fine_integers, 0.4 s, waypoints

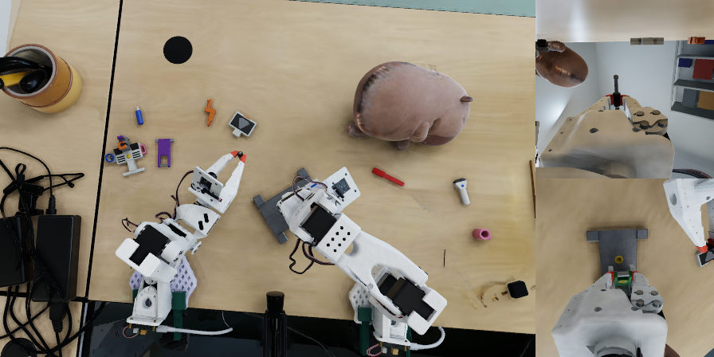R 129 -19 85, 11 10 -99, 81 56 15, 22. L 205 82 67, 86 -51 -4, 51 86 1, 8. Camera 101 17 669, 12 1 -99, 7 -100 0
12873,-1943,8452,14342,27312,2222,2179,20542,8212,6725,4386,15667,-4041,801

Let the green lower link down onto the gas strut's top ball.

12910,-2001,8512,14355,27301,2238,1886,19506,7295,6431,4654,15542,-4342,68
